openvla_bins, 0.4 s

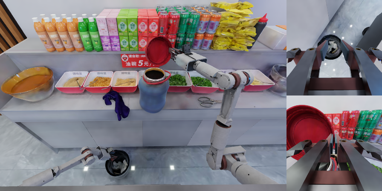R 140 -220 597, -31 -57 76, 95 -23 22, 4. L -224 461 950, 34 48 81, 57 58 -58, 34. Base. Head 0 46. Camera 1484, 0 -70 -71

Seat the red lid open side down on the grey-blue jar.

128 128 128 128 128 128 0 128 74 87 131 141 133 117 128 128 128 128 128
